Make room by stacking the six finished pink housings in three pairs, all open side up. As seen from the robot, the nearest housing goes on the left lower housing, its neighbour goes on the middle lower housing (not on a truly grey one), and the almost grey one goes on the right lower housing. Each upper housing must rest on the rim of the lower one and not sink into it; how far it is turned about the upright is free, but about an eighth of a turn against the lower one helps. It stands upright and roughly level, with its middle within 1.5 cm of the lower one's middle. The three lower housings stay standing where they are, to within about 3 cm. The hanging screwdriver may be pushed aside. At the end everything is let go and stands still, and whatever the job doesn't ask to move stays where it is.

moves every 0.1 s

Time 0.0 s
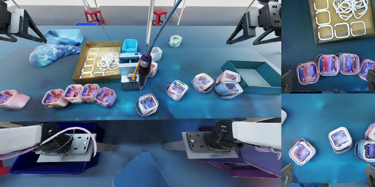C557 R587536331497589546600503501089 L411535329499587550600502499090

R510506498500504499490
R521511495499508498490
R542524490498522498486
R556531486498533498491
R566538484498549499486
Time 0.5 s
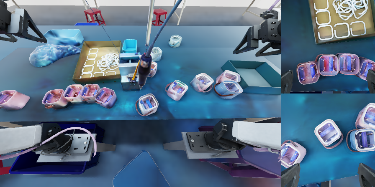C557 R600545327507591540597502477069 L411535329499587550600502499090

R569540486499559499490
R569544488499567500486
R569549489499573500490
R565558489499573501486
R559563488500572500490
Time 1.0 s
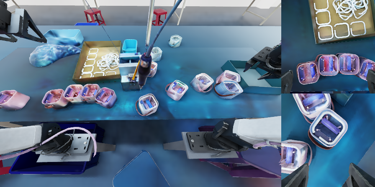C557 R624567321528595515550499413047 L411535329499587550600502499090

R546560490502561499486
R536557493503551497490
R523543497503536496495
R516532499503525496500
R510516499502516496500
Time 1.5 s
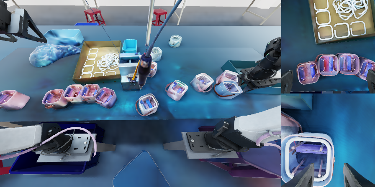C557 R634587320531595500501499400035 L411535329499587550600502499090

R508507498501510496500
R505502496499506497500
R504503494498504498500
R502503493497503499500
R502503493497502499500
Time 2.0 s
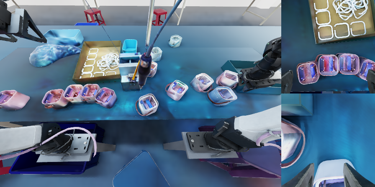C557 R635587321533594501495502400035 L411535329499587550600502499090

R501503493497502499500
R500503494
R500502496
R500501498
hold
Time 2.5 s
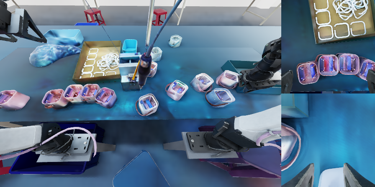C557 R636588319534594498494500400035 L411535329499587550600502499090

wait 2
R487500492500497501500
R475500485500495501500
R459498473501491500500
R450490469503488498500
R455489475504488498500
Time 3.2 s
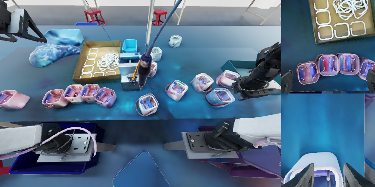C557 R625590309533594497498498400035 L411535329499587550600502499090

R466491482503490499500
R482495492501494500500
R490497498500496500500
R495497502501497500500
R497497502501497500500
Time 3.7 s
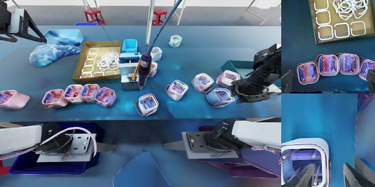C557 R617589304533594500504499400035 L411535329499587550600502499090

R497497502501497500500
R497496502
R497496502
R498497502
R499499502
hold
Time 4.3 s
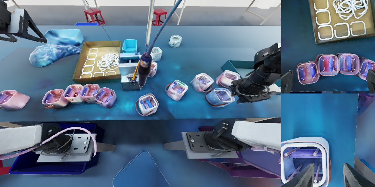C557 R617588304534594501506499400035 L411535329499587550600502499090

hold
hold
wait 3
R499511502
R500523503
R500530502
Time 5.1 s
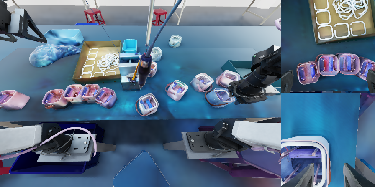C557 R616592304533594501507498400035 L411535329499587550600502499090

R501531504
R503524506503501499500
R504519508504501498500
R504512507503501498472
R504507506503501499472
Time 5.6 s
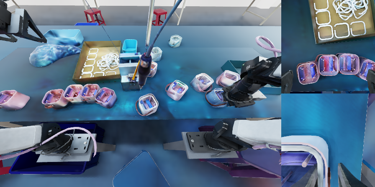C557 R616600304533594501507499400014 L411535329499587550600502499090

R503503504502501499486
R502503502
R501503500
R501503500
R501503499500501500492
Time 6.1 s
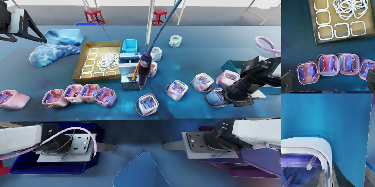C557 R616600305534594502507500400004 L411535329499587550600502499090

R501502499500501500492
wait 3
R503494502
R506487505
R516472515
R526458526500499500498
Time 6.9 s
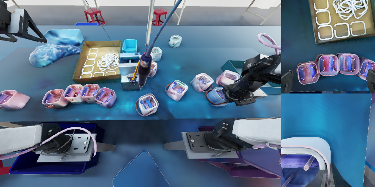C557 R618597307533594502507499400002 L411535329499587550600502499090

R533452534501497499498
R532456532500496499498
R522469521498496501498
R515479513497496502498
R508487505498497501498
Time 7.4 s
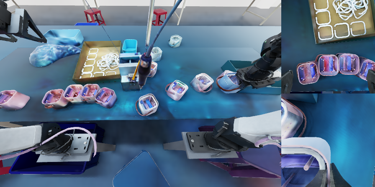C557 R628584319534594504510501401002 L411535329499587550600502499090

R504491501
R503493500
R503492501
R504492501
R504492502
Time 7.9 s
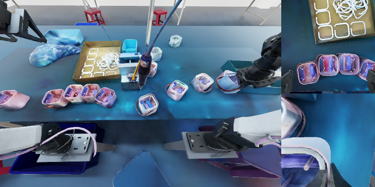C557 R628584319533594503512499401002 L411535329499587550600502499090

R504492502
R504493503
R502496501
R501498500
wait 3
R503490503
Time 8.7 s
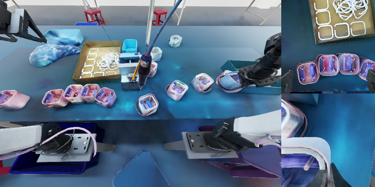C557 R629583319533594504512500401002 L411535329499587550600502499090

R506482507
R519483521500498500498
R529491532499497501498
R536505541497496502498
R538513543496495503498
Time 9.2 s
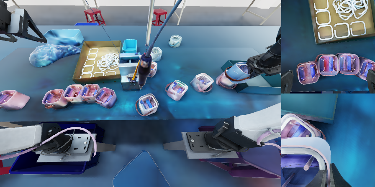C557 R640576331535594506514502401002 L411535329499587550600502499090

R530516536497495502498
R523518528498496501498
R511520514498497501498
R506521509
R504516506
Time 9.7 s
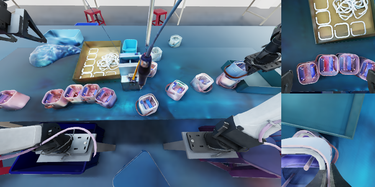C557 R647580339533594506517500402002 L411535329499587550600502499090

R503513505
R502512503
R501512502
R501512502
R500511501
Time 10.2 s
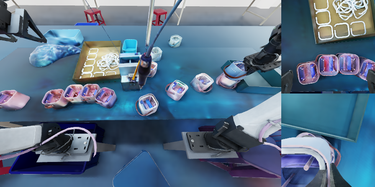C557 R648582341534594506518500402002 L411535329499587550600502499090

R500508500
R499504499
R499502499
R499502498
R499502498
R499502498
R499501498
R499501498
R499501498
R499501498
R499501498499500501533
R499501498499500501533
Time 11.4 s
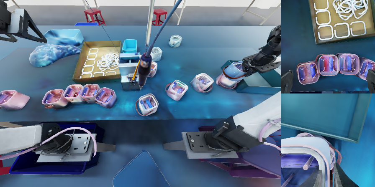C557 R648584341533594506518500402022 L411535329499587550600502499090

R499500499500500500523
hold
hold
R501497501
R501487501
R501477501
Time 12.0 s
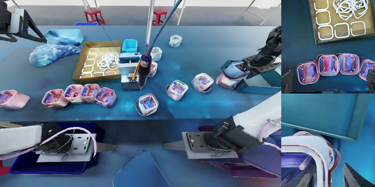C557 R648584340533594505518499402034 L411535329499587550600502499090

R493465501500498500500
R486456500501497500500
R460463492500493500500
R438469486500490500500
R418479483500485500500
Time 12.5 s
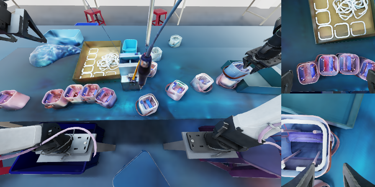C557 R637573339532594509526500403034 L411535329499587550600502499090

R415487481500484500500
R418495480500484500500
R421497480501484499500
R422498481501483499500
R423499480501483499500
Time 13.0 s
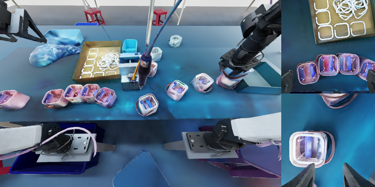C557 R601572332527595517552500415034 L411535329499587550600502499090

R425503480501484498500
R426508478500486498500
R434515478500490498500
R442519481501493498500
R458524485502497498500
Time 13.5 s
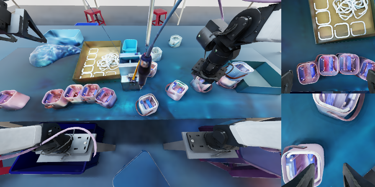C557 R570578324522595521572499431034 L411535329499587550600502499090

R469527492503499498500
R484526498504502499500
R493524502504503499500
R498514505504503499500
R499506506504502498500
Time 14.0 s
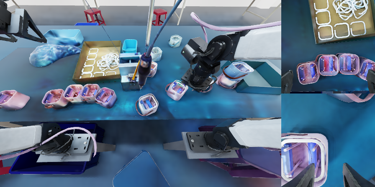C557 R564588321522595522573499431034 L411535329499587550600502499090

R499501505503501498500
R500500502502501498500
hold
hold
hold
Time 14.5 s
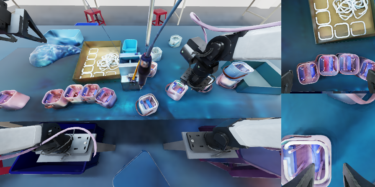C557 R564588323522595524572501431034 L411535329499587550600502499090

R502500499
R502500499
hold
hold
hold
R500512500
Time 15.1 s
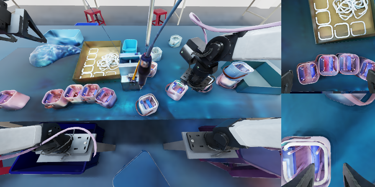C557 R564588323523594524572500431034 L411535329499587550600502499090

R500524501
R500531502
R498529505
R497521509504499502500
R496516510505499502500
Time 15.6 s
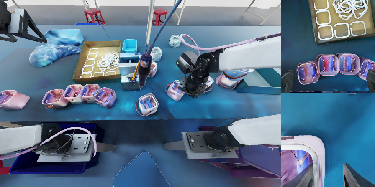C557 R565599320525595521572496431034 L411535329499587550600502499090

R496509510504500502473
R497503509504500502473
R498499508503500501486
R499499505
R500499503
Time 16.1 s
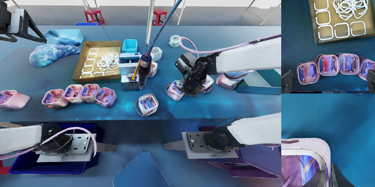C557 R564601322524594524572499431006 L411535329499587550600502499090

R500499502
R500499502500499500493
R500499502500499500493
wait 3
R500491502501500500498
R500482502501501501498
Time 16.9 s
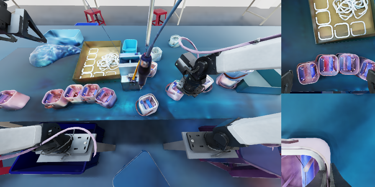C557 R565601322524594524572499431002 L411535329499587550600502499090

R503469503501509501498
R505457505502516501498
R510452507503523501498
R518454504502528500498
R522465500500528499498
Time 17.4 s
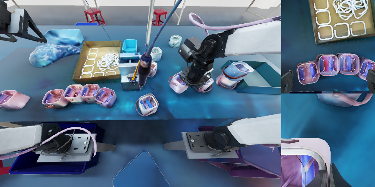C557 R566588326527594521557502418002 L411535329499587550600502499090

R522474497499525499498
R515485495498517499498
R510491495498510499498
R505494496499505499498
R503494499500503499498
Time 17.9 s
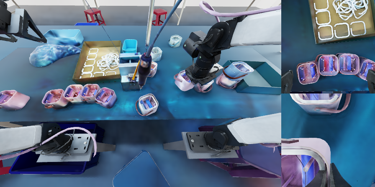C557 R570584325531594514543499410002 L411535329499587550600502499090

R502494501501503500498
R502494502
R502494502
R502496502
R501498500
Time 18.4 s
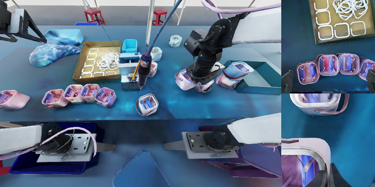C557 R571583325531594514541500409002 L411535329499587550600502499090

hold
hold
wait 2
R509493504501505500498
R518488506501511500498
R533485510501525500498
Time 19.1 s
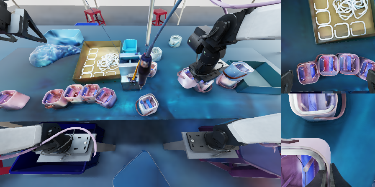C557 R575580327532594513533502406002 L411535329499587550600502499090

R541488511499535500498
R548497511498544499498
R550504509497548500498
R541511504497540500498
R530514502498530500498
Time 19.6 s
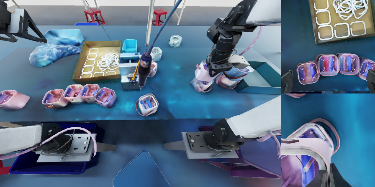C557 R595579334534594495479502402002 L411535329499587550600502499090

R514516498498518500498
R504516498498510501498
R500512498499506501498
R499509499499503501498
R498508498
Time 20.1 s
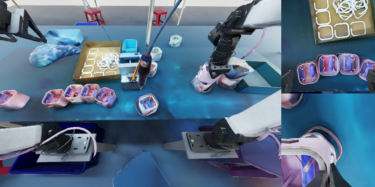C557 R598581334534594491468502405002 L411535329499587550600502499090

R498508498
R498508498
R498508498
R498507497
R498505497
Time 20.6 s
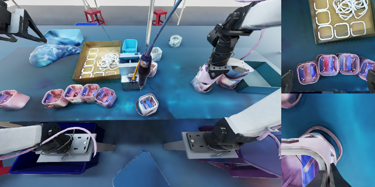C557 R598583334534594490467501406002 L411535329499587550600502499090

R498503497
R498502499
R498501499
hold
hold
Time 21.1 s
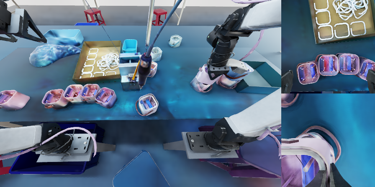C557 R597583333533594489467500406002 L411535329499587550600502499090

hold
hold
hold
R500500500500500500533
R500500500500500500533
R500500500500500500523
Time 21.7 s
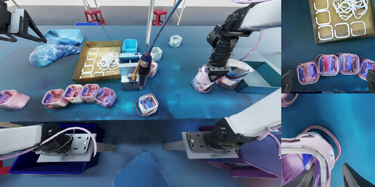C557 R597583333533594489467500406034 L411535329499587550600502499090

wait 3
R500488500
R500477500
R490465498500493500500
R479458494500487500500
R453465483499468500500
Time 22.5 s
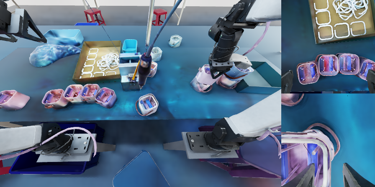C557 R596577334533594490469501405034 L411535329499587550600502499090

R432473476499452500500
R422484472499437499500
R425492472498430498500
R430497478499426498500
R432498485501424499500
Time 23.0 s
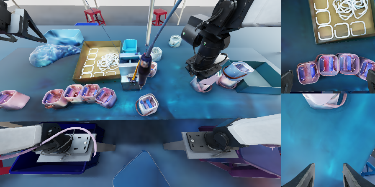C557 R562572322529594516553499415034 L411535329499587550600502499090

R430500487502422500500
R427502488503421501500
R424507487502423502500
R423510487502427503500
R431512490502440504500
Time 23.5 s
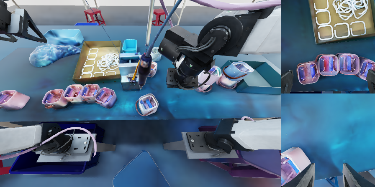C557 R536576313505595531600497493034 L411535329499587550600502499090

R440513493503451504500
R451520495502463504500
R458525496502469504500
R468526498502477504500
R476525500502482504500
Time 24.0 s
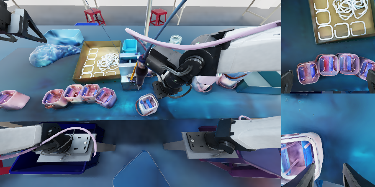C557 R523586309493595529594497533034 L411535329499587550600502499090

R481514502503488505500
R483503503503492506500
R484497504503494506500
R485496503502495505500
R487496502502496505500
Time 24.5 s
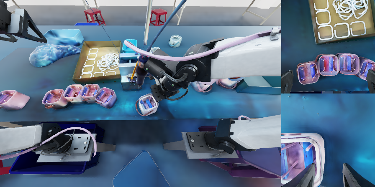C557 R522589310490595529592498539034 L411535329499587550600502499090

R488497502502496504500
R489497502502497504500
R492498501501498503500
R496498501
R498499500
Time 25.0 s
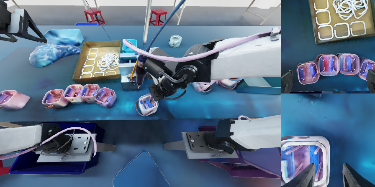C557 R519588310486594530591501541034 L411535329499587550600502499090

hold
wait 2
R500511501
R499523501
R499531501
R500533500
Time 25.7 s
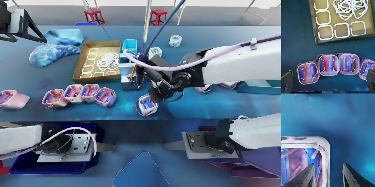C557 R519595310486595529591500542034 L411535329499587550600502499090

R499525501
R497520502
R498512502501500501473
R499507501501500500473
R500503500500500500486
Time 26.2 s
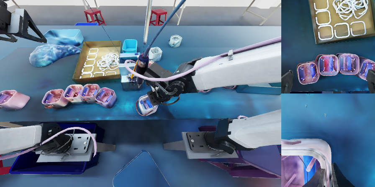C557 R518600310485594530591501542006 L411535329499587550600502499090

R501503500
R502503500
R502503500
R502503500500500499493
R502503500500500499493
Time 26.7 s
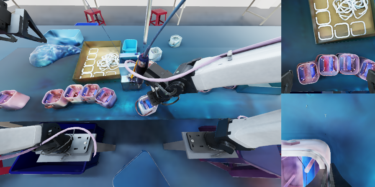C557 R518600310485594530591501542002 L411535329499587550600502499090

R502502499
R502502499
R502502499
R508497500500501499498
R515491500
R527490508500502499498
R538490515
R536480531500503500498
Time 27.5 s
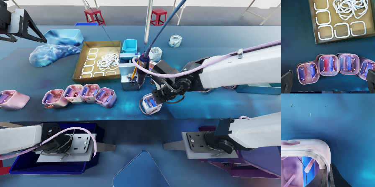C557 R526600313487595530592500539002 L411535329499587550600502499090

R528472540500502500498
R513457540501501502498
R501445538502500503498
R498453526
R501465515
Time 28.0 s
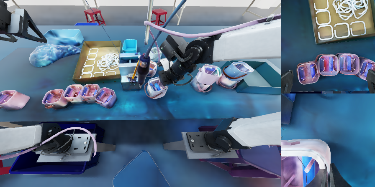C557 R531586329487593534594500535002 L411535329499587550600502499090

R505482504497500499498
R505490500497500499498
R502491500
R500490502
R499488504
